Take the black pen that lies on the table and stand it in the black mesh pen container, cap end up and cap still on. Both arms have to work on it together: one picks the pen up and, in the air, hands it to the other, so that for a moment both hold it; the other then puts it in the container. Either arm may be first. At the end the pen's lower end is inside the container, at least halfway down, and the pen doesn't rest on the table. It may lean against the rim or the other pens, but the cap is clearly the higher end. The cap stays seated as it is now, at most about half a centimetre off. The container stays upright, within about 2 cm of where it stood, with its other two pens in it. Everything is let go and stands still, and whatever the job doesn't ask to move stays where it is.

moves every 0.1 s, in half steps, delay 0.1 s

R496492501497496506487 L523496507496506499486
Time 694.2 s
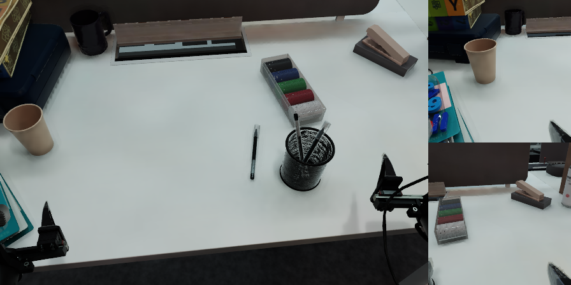C552 R577615332504512599600499496088 L424621317478514597598503522088

R492482503493492509487 L547490513492510499486
R486470502492488511479 L562480519492510499478
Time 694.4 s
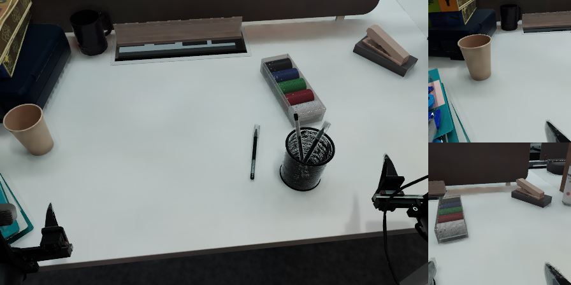C552 R576615332503514599600500497080 L427623318481517597598504518079

R483466504494486513485 L562474521494506499484
R483470504492488513492 L563476523496506499492
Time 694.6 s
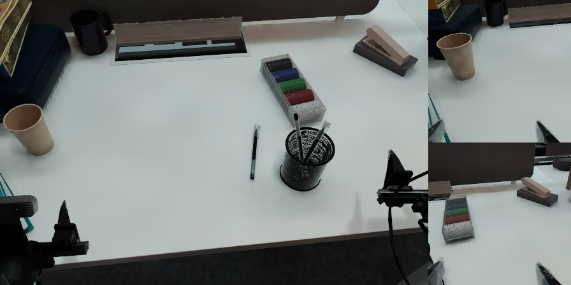C552 R576612332499516599600504501067 L434622320487522597599506513064

R488478502495490509500 L542480516
R488476502495490509486 L544482516499502496486
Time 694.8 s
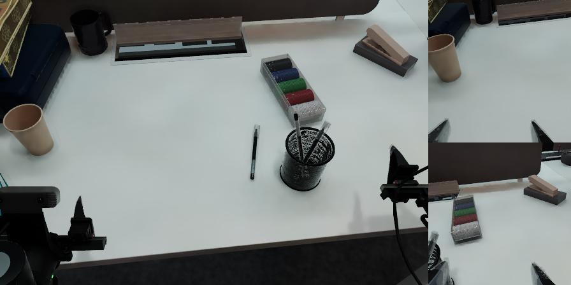C552 R574609332495519598600507504063 L441621321489524596599507509060

R486472502493490509486 L556484520497506495486
R481466503494488511492 L569486524495508495492
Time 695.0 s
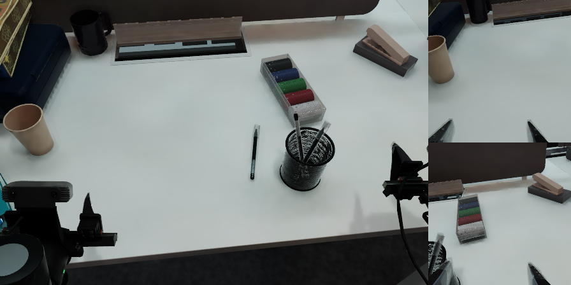C552 R573606332491521597599511507051 L447620323492527596600508506048

R488476502495492509500 L548488519497504495500
R488478502495492509486 L548488519497504495485
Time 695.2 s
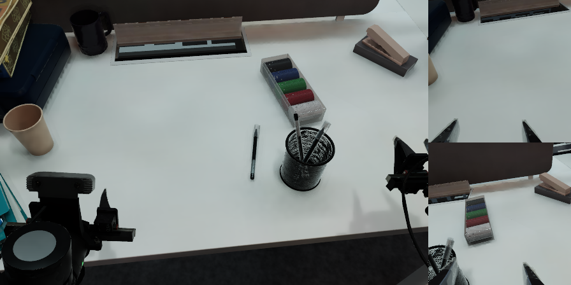C552 R573604333488522597599513509050 L452621324495530595600508503047

R485474504495490509486 L560492521497506495485
R481468503492488511492 L572494522495508495492
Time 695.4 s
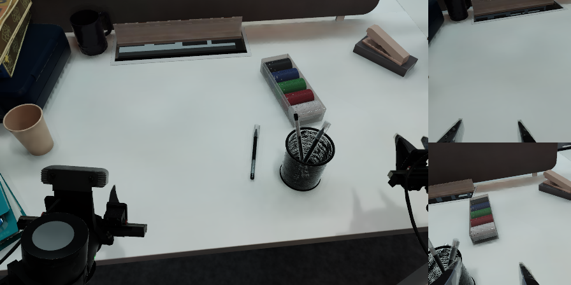C552 R572603333485524596598516511041 L457620326497532595600508501037

R486474502495490509500 L548492517497504495500
R486476502495492509500 L548492519497504495500
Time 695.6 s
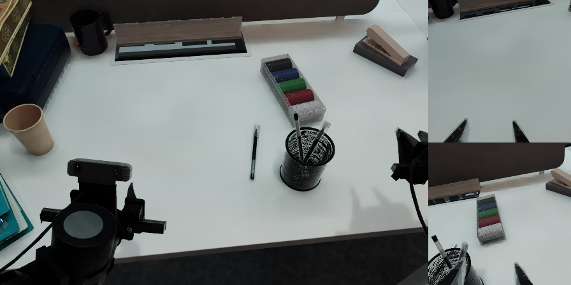C552 R570600333481526595597519514037 L464621328500535594600508497032

R484474502492490511500 L560498521494506497500
R481468503492488511500 L574500523492510497500
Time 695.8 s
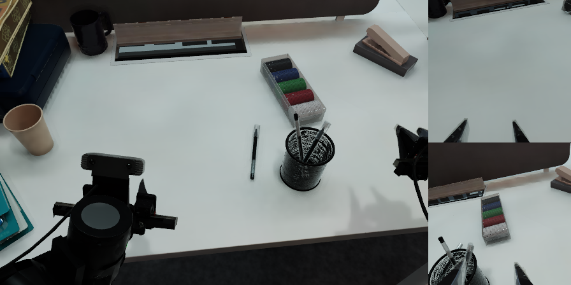C552 R570598333479527594596522515037 L468621329502537593600508495032

R486476502495490509500 L550498517495506495500
R486478502495492509500 L552502517495506495500
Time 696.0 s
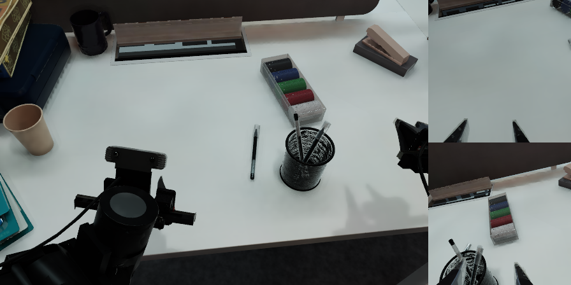C552 R568595334475529592595526518037 L475622331505539592599507491032

R484474502494490511500 L564506519492508497500
R481468503494488511500 L574508521490512497500
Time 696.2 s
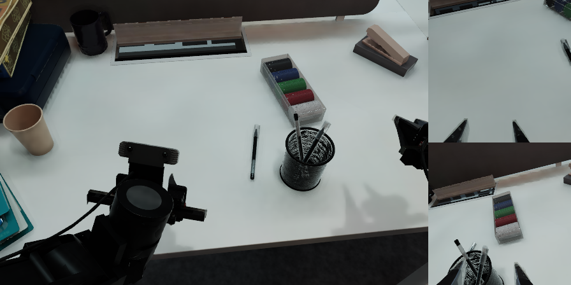C552 R567593334472530591594529520037 L480623333507541591599507489032

R486476502495490509500 L551504513495508495500
R486478502495492509500 L551510513492508497500
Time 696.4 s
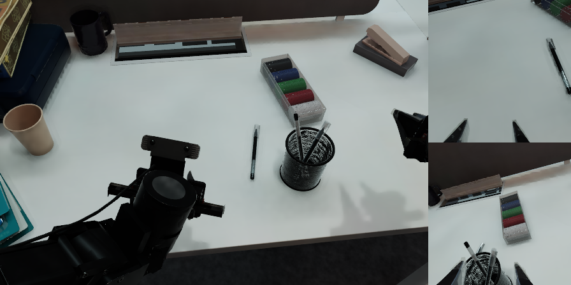C552 R566591335468531590592532522037 L486624334510544589599506486032

R484474502493490509500 L562512519490510497500
R481468503492488511500 L574514521490512497500
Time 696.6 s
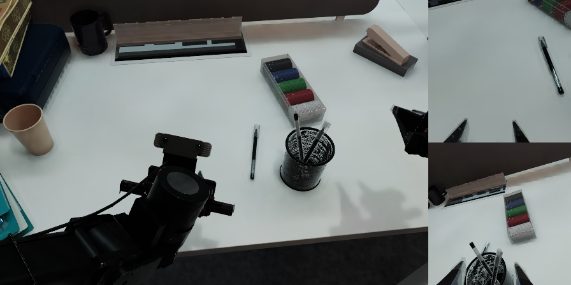C552 R565589335465532588591535523037 L491625336513546588598505483032

R484476500495490509500 L553510514492508497500
R486478500495490509500 L551514511492508499500
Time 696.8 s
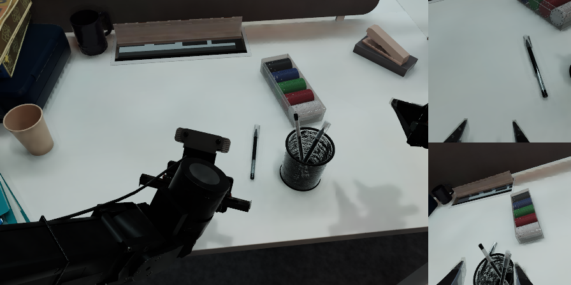C552 R564586335461533586589538525037 L498627338516549586598504479032

R486474502495490509500 L556518516492508499500
R484472502495490509500 L561520515490510499500
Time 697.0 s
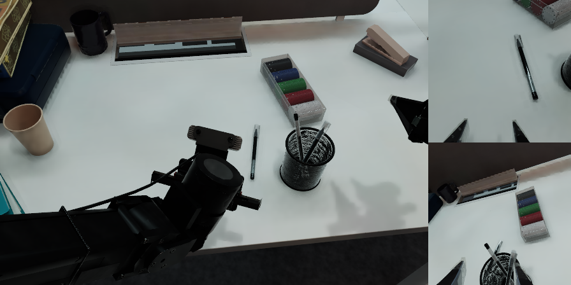C552 R563584336458533585587541527037 L503628339518551584597504477032

R486476500495492509500 L551516513492508497500
R490486499497494506500 L529506506496504497500
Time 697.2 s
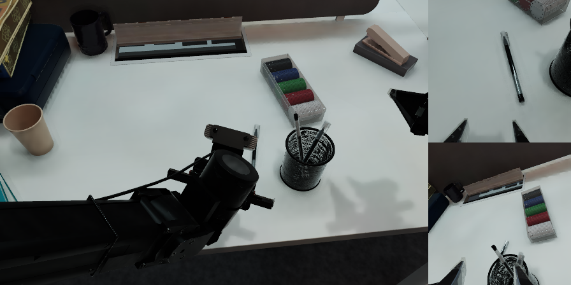C552 R562582336455534583585544528037 L508631340521553582596503474032

R490486499497494506500 L523508505496504497500
R492486501497494506500 L525508508496504497500
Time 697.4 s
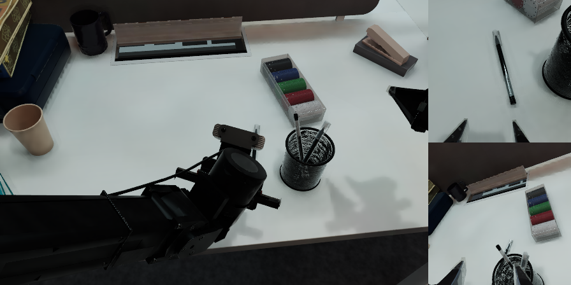C552 R561581336454534582584546529037 L511632341522554581596503472032

R492484501497494506500 L525508508494506497500
R492486499497494504500 L520506505496504497500
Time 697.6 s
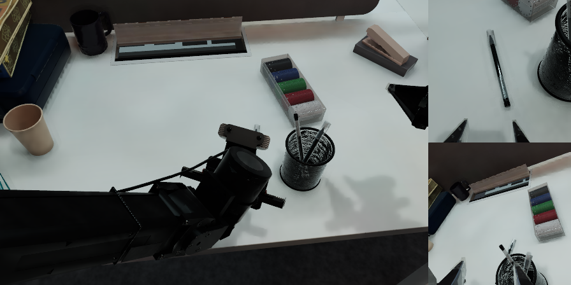C552 R561580336452534581583547529037 L513633342523555580596502471032

R494486497499496504500 L516504504496504499500
R494488497499496504500 L516504504
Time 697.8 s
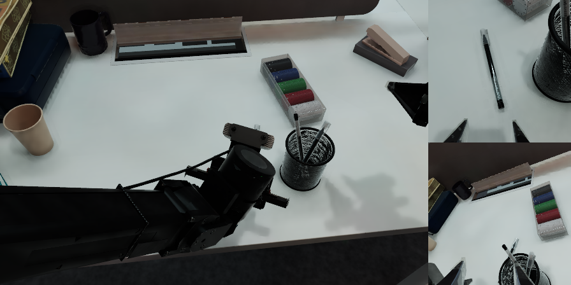C552 R561579337451535580582548530037 L515634342525556579595502469032

R494488499 L516504504
R494488499499496504500 L514504504498502498500
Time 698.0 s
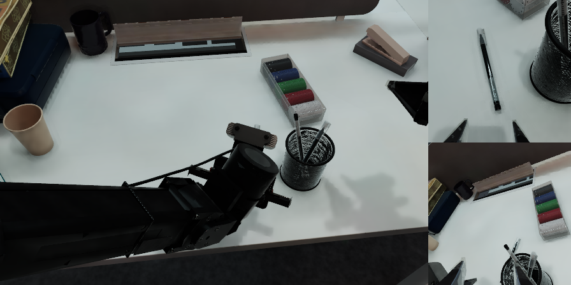C552 R560579336450535579582549530037 L516635342525557578595502469032

R496490499 L514502504
R494492499 L510496503
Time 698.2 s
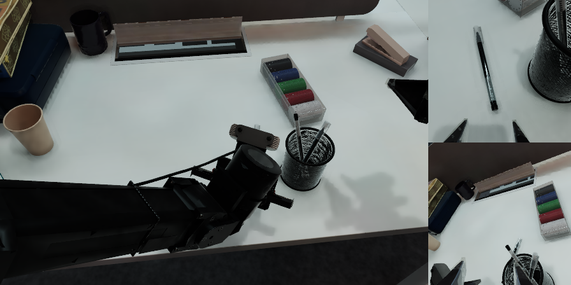C552 R560578337449535579581550530037 L517636342525558578595502468032

R496494499 L504496503
R498494500 L504494503
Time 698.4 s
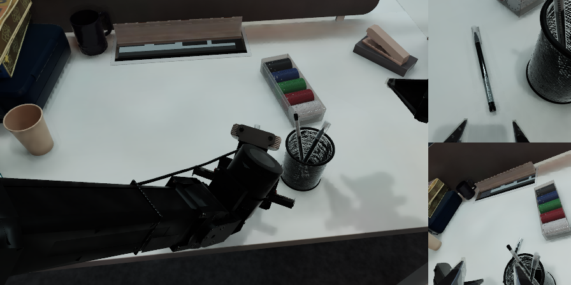C552 R560578337449535579581551530037 L518636343525558578595502468032

R498492500 L504494503
R498492498 L504494503
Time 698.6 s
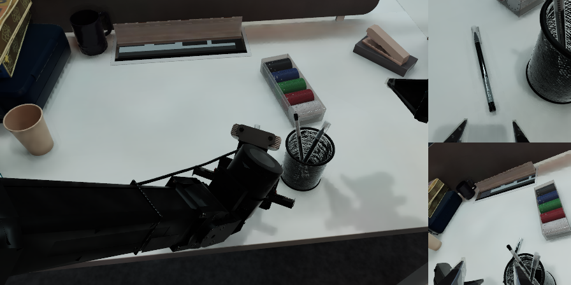C552 R560578337449535579581551530037 L518636343525558578595502468032

R498494498 L504494503
L502494500
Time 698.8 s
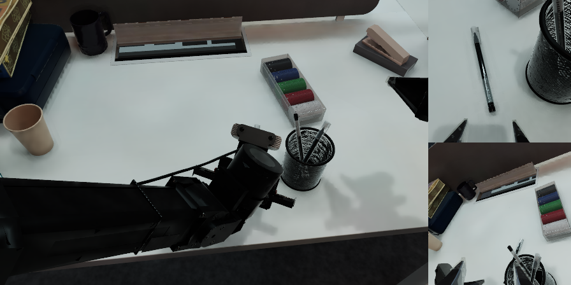C552 R560578337449534579581551531037 L518636343526558578595501468032

hold
hold
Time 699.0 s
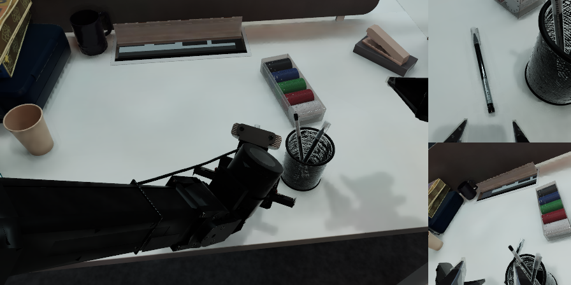C552 R560577337448534579580551531037 L518636343526558578595501468032

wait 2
L505516525
L508534546
L502534541
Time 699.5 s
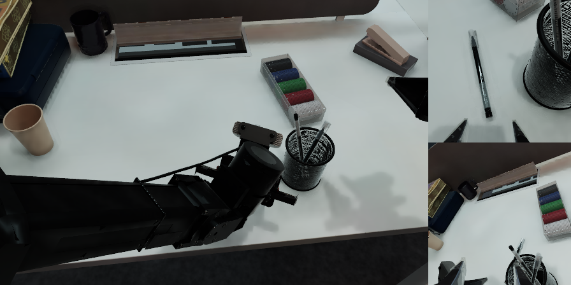C552 R560577336448534579580551531037 L519637345527557578595500468032

L502534531500500502500
L508530527
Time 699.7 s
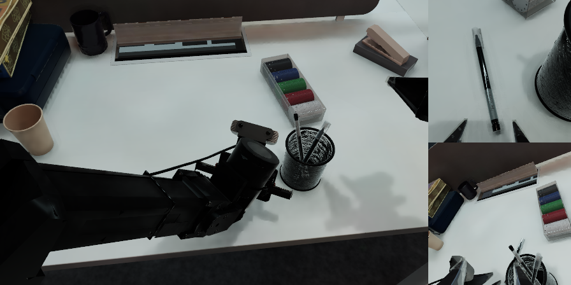C552 R560577336448534579580551531037 L519641349526558578595500469032

L507534525
L501530520500500502500
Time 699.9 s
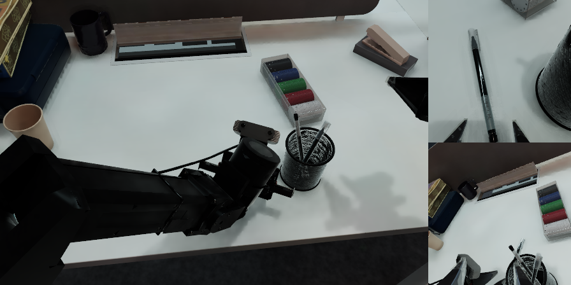C552 R560577336448534579580551531037 L520644351526558577595499469032

L501522518
L501514510
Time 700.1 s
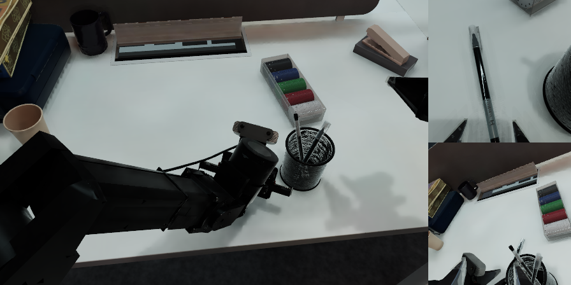C552 R560577336448534579580551531037 L520646353526558578595499469032

L499514504
L500516502
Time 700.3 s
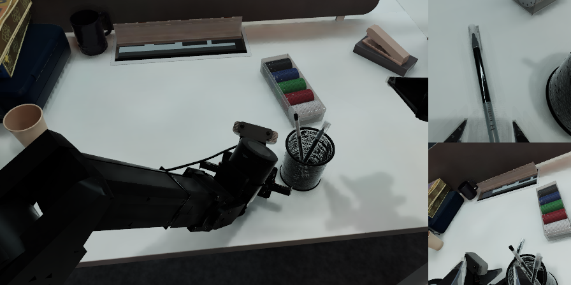C552 R560577336448534579580551531037 L520647354526558578595499469032

L500520500
L498522500
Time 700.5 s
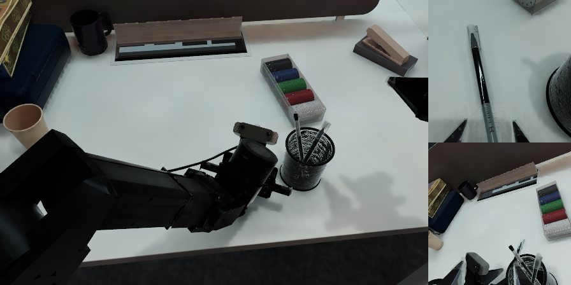C552 R560577336448534579580551531037 L520648354526557578595499469032

L496518497
L496516497
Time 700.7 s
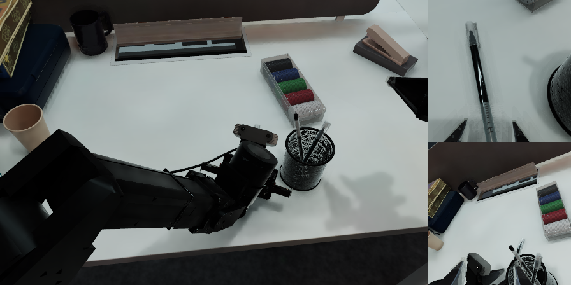C552 R560577336448534579580551531037 L520650354526557578595499469032

L498516500
L498514500499500504468
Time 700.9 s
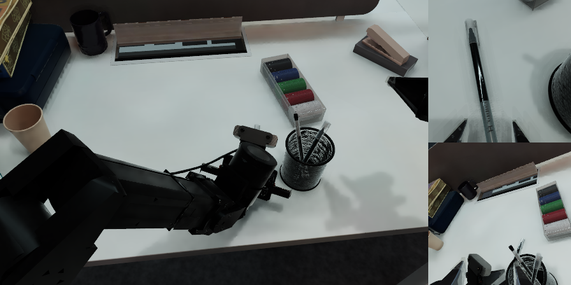C552 R560577336448534579580551531037 L520650354526557578595499469032

L496512497499500504468
L496508499499500504482
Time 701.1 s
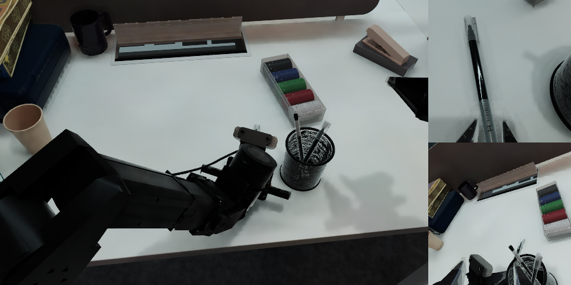C552 R560577336448534579580551531037 L521651354526557578595499469013

L494508499497500504493
L494508497497500504493
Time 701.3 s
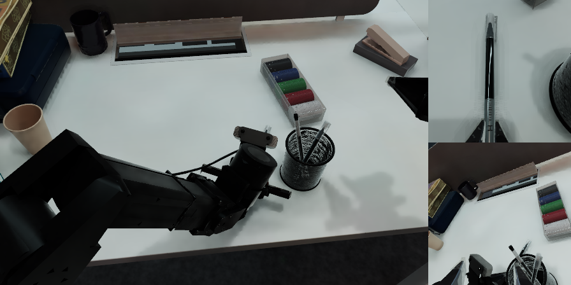C552 R560577336448534579580551531037 L521651354526557578595499469007

L496508497499500504493
L496508497
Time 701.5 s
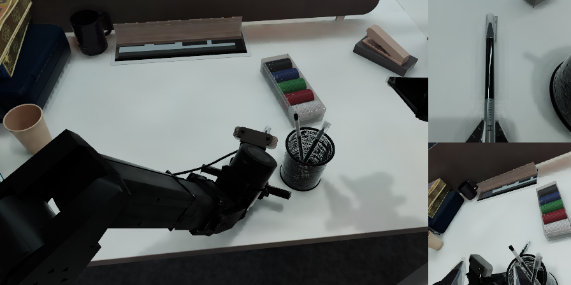C552 R560577336448534579580551531037 L521651354526557578595499469007

L496506499
L494506499
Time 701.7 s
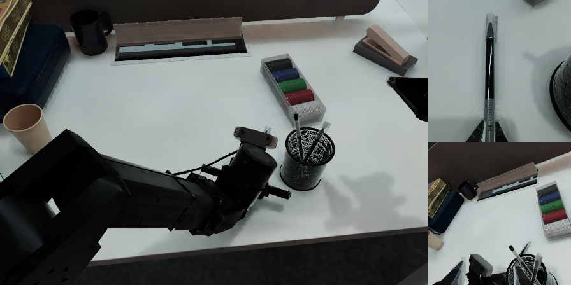C552 R560577336448534579580551531037 L521651354526557578595499469007

L496506499
L496506497
L496504497
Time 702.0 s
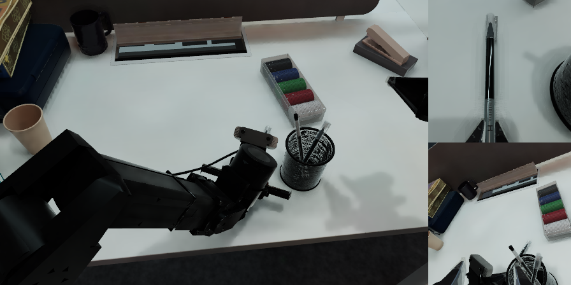C552 R560577336448534579580551531037 L520651354526557578595500469007

L496504497
L496504497
L498504498
L498504498
L498504498
L498504498
L498504500
L498504498
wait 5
L492488499
L486476500500502498494
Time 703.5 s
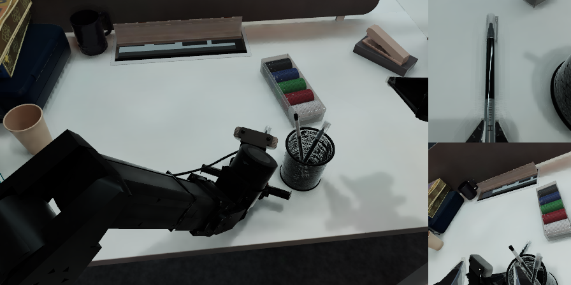C552 R560577336448534579580551531037 L520651354525557578595500469007

L485452504510510489494
L493428507521516481494
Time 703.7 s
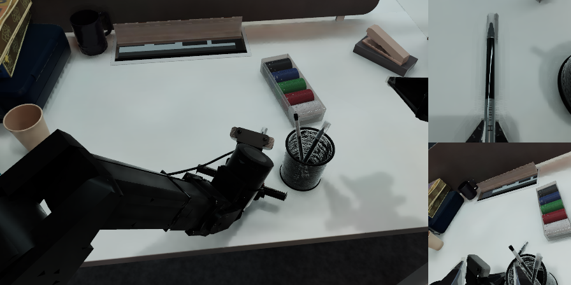C552 R560577336448534579580551531037 L517651353525559577595501468007

L512406514532522470494
L529388520539524465494
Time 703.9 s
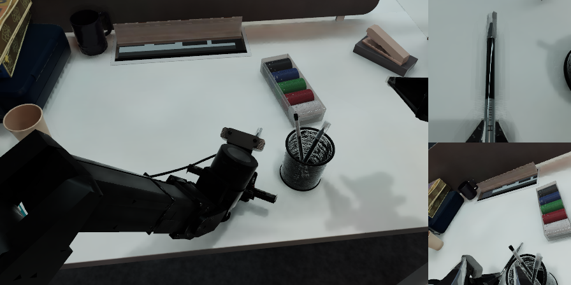C552 R560577336448534579580551531037 L514648352530556577593500464007

L540384520540526463494
L544386518539524465494
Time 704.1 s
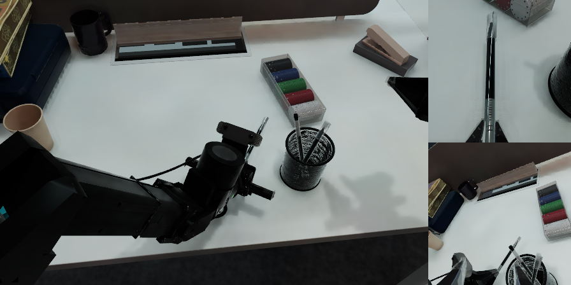C552 R560577336448534579580551531037 L516642354540546579590496457007

L548388515541524465494
L551390513541524465494
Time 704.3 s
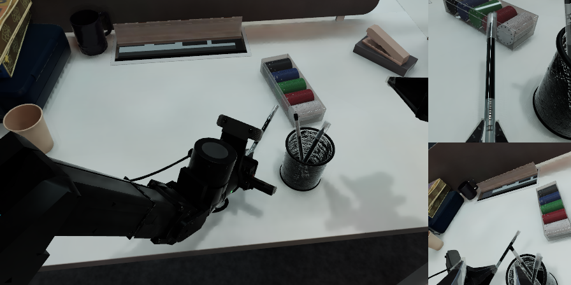C552 R560577336448534579580551531037 L519636355548536580587493451007

L553394512541526465494
L553400510539526465494
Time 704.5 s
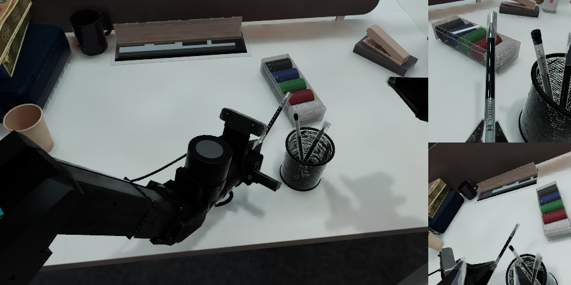C552 R560577336448534579580551531037 L524629355558522578581491442007

L555396508539526465494
L556394506541526465494
